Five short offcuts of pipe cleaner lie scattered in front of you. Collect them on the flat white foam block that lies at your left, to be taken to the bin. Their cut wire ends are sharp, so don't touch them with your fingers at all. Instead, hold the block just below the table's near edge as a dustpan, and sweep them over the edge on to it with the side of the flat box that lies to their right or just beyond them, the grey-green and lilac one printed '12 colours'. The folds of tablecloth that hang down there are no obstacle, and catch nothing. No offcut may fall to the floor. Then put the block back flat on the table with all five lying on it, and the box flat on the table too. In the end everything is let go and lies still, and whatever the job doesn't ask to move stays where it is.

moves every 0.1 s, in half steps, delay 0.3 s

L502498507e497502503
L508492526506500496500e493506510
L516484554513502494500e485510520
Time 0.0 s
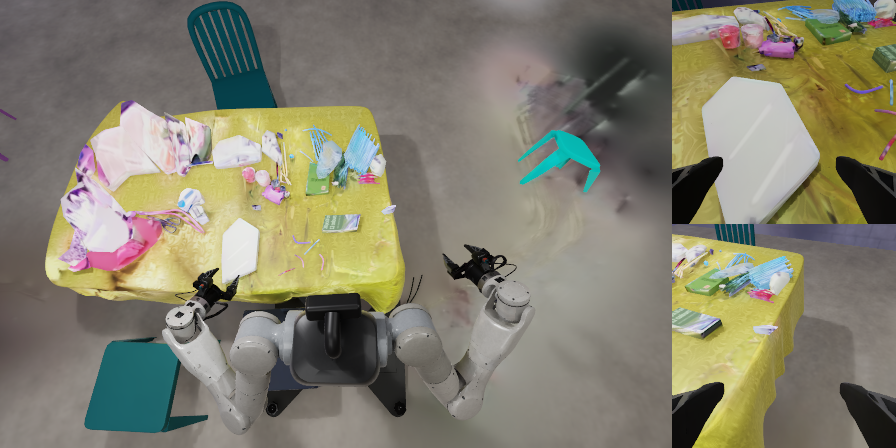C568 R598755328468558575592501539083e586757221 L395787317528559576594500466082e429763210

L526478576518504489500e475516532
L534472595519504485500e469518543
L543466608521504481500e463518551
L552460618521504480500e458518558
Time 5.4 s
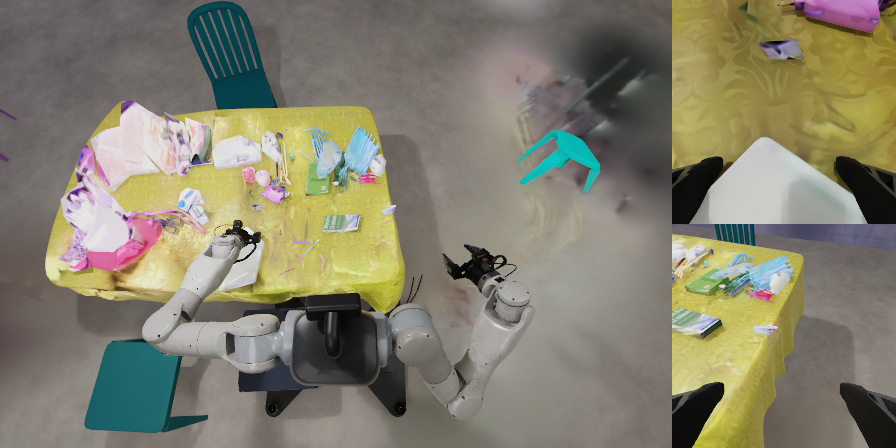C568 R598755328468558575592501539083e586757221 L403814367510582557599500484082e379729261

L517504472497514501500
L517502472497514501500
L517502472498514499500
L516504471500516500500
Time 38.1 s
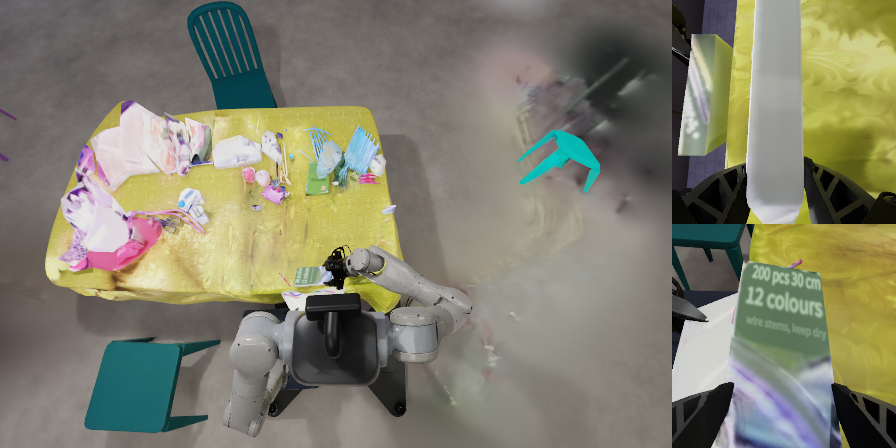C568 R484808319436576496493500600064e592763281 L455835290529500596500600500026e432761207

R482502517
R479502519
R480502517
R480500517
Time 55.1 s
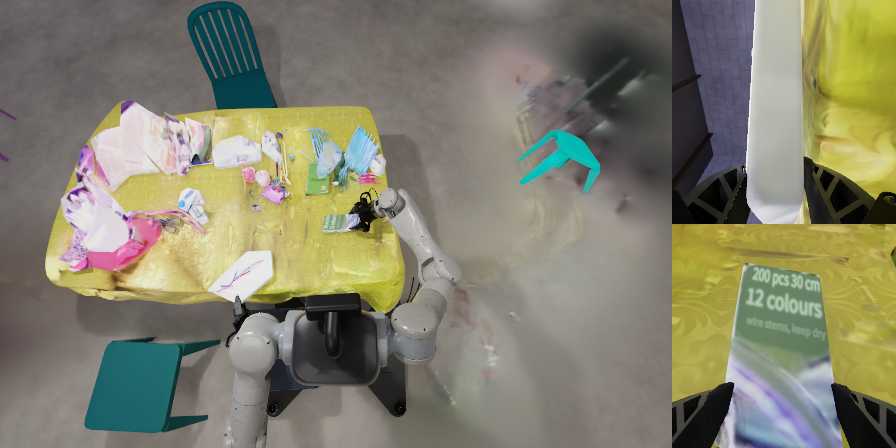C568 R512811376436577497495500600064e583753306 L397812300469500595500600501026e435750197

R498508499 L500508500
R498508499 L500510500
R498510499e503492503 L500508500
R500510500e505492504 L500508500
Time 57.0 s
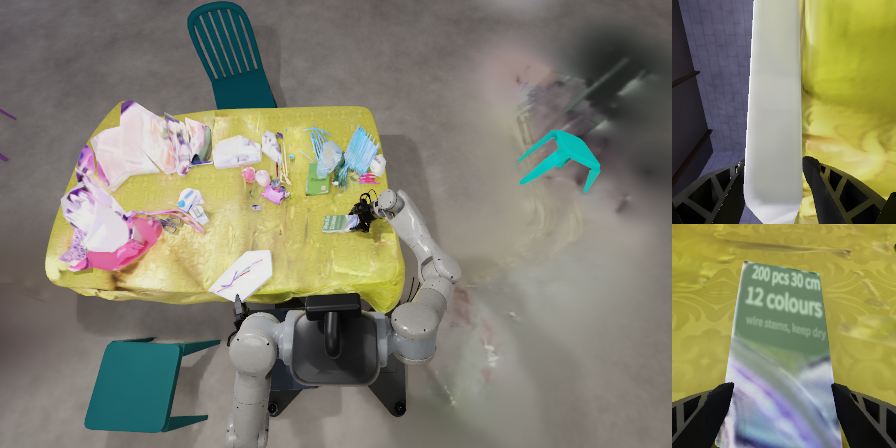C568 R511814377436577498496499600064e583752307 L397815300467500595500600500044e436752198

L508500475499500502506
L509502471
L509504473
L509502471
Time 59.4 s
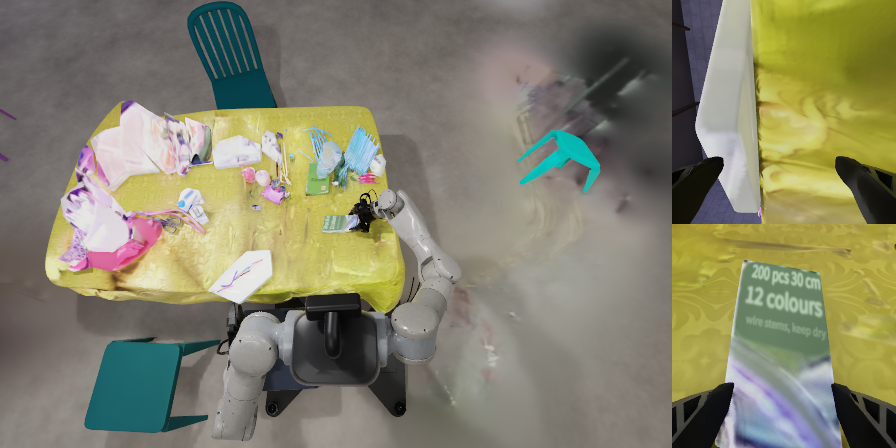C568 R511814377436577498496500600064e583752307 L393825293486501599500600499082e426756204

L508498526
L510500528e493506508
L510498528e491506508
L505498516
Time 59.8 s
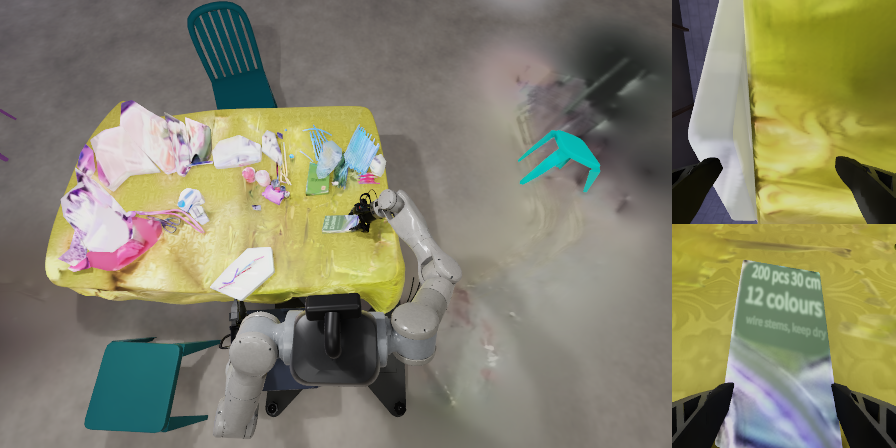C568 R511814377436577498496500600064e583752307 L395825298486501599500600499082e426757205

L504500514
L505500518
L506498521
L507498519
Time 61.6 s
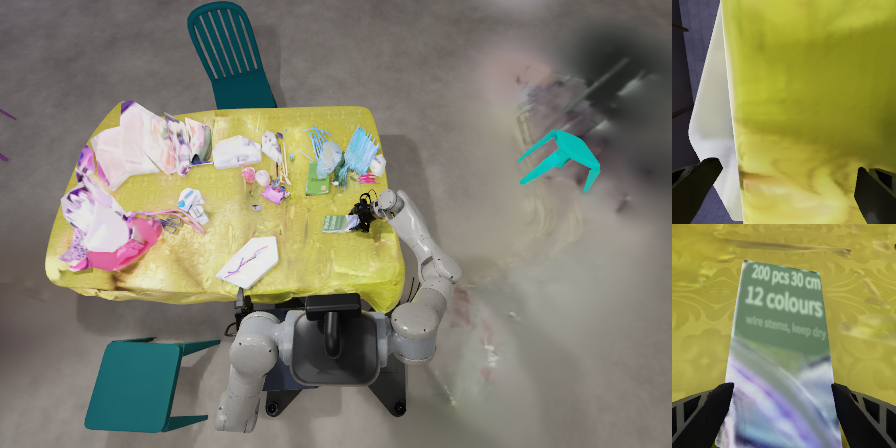C568 R511814377436577498496500600064e583752307 L399824308486500599500600500082e426759207

L498498499
hold
hold
hold
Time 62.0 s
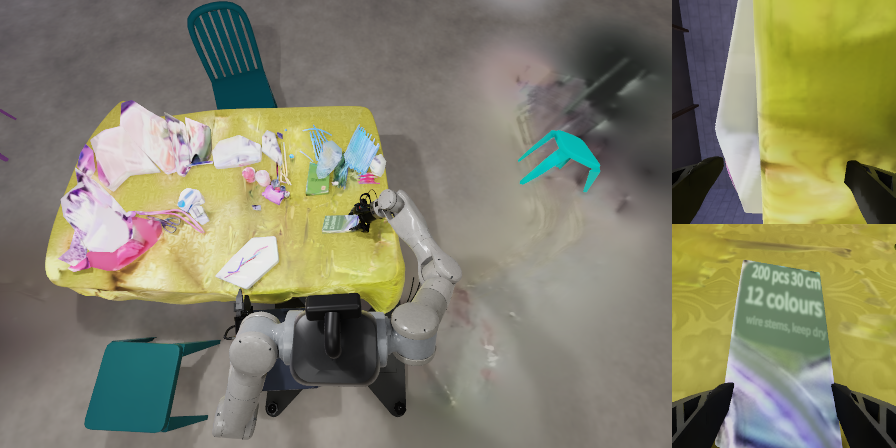C568 R511814377436577498496500600064e583752307 L399822306486500599500600500082e426756205

R500500500500502500519 L499498489
R500500500500502500519 L499498479
R502500501500500500515 L500500473
L501502471
R508490502 L502502475
R513478500 L502502482
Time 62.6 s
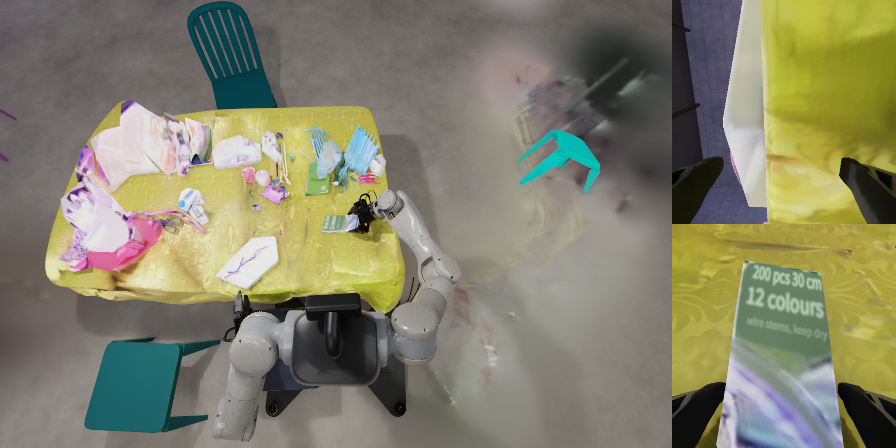C568 R511814377436577497496500600081e583752307 L399822303486500599500600500082e426755204

R514472502 L501500484
R512476502 L500498485
R510476501 L500496487
R512474502 L501492490
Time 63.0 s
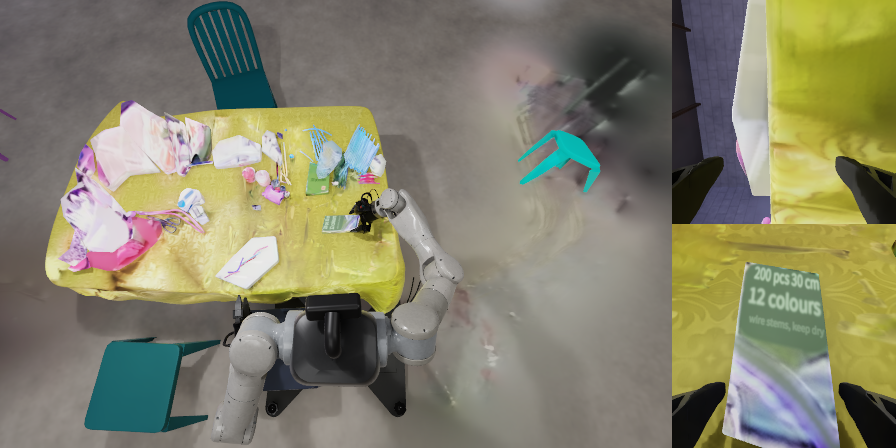C568 R513811377436577497496500600081e584751307 L399821299486500599500600500082e426754202

R514472502 L501490490
R515472500 L501490490
R515472500 L501490490
R512472502e518478502 L501490490
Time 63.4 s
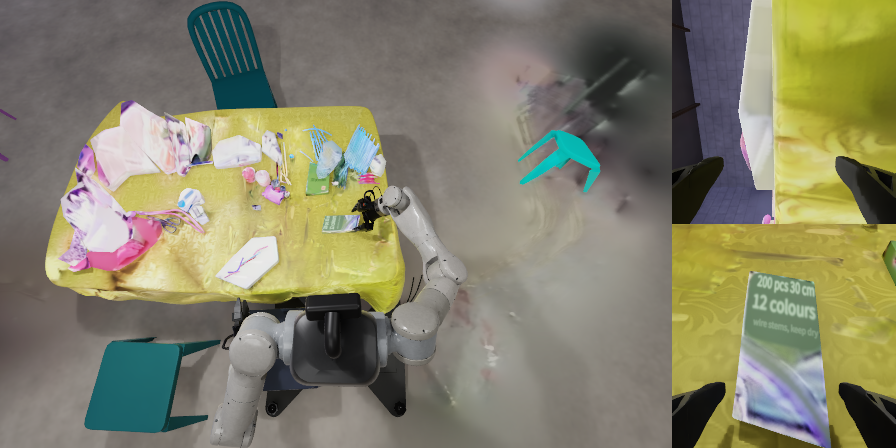C568 R516806377436577497496500600081e587749306 L399820296486500599500600500082e426752201

R512474502e518476504 L501490490
R512482502 L501492492
R525454502 L502466480
R542422501 L503438465
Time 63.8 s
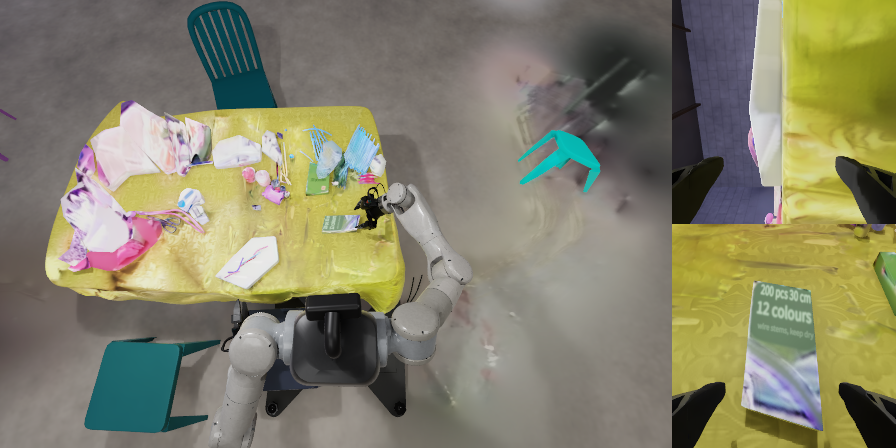C568 R518801377435576497496500600081e589746306 L399818294486500599500600500082e426749199

R531440508 L502458475
R509480505 L502486494e489486496
Le489498503
hold
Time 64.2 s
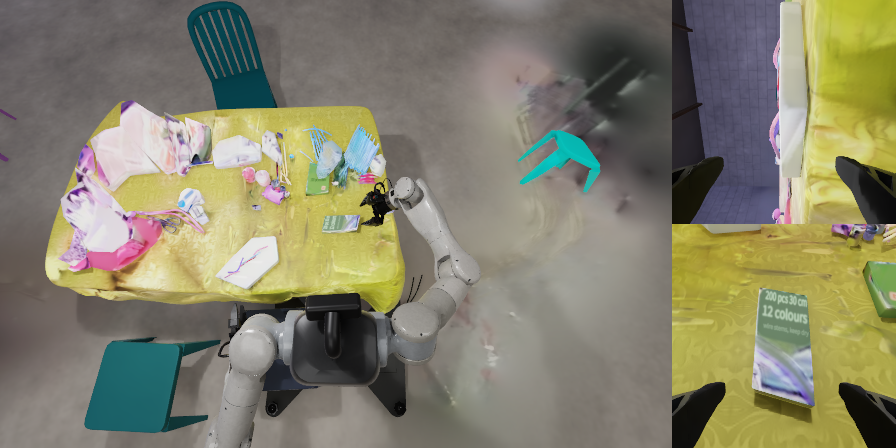C568 R524791377436577497496500600081e593742306 L399811290486500599500600500082e427743195

hold
hold
hold
hold
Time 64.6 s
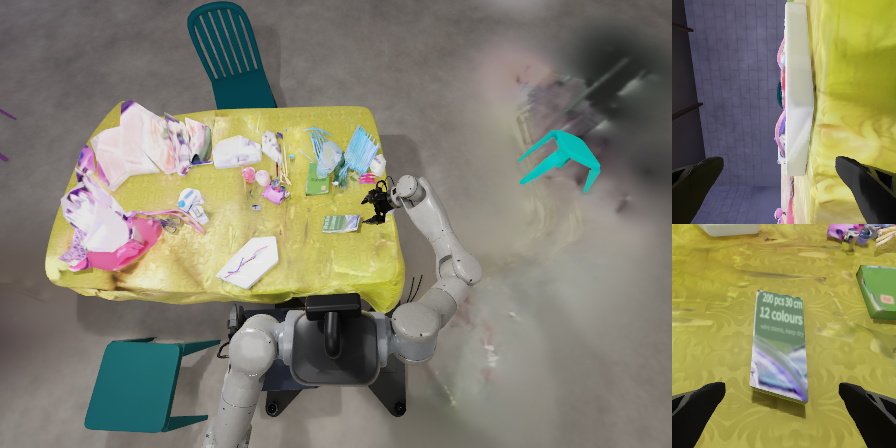C568 R525790378436577498496499600081e594741306 L399810289486500599500600500082e425741194

hold
hold
hold
hold
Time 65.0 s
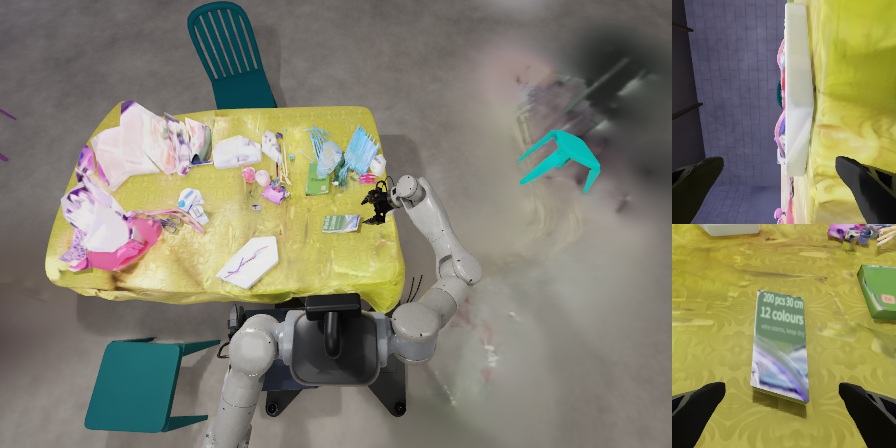C568 R524790377436577498496500600081e594741306 L399810289486500599500600500082e425741194

hold
hold
hold
hold
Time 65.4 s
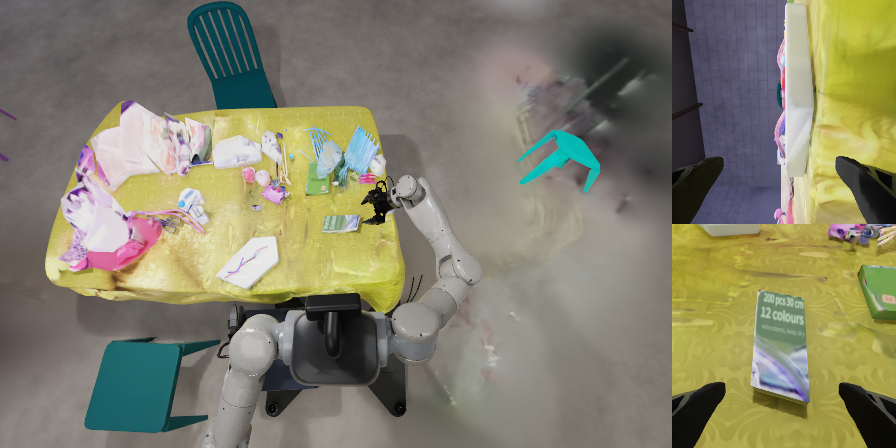C568 R524790377436577498496500600081e594741306 L399810289486500599500600500082e425741194

done
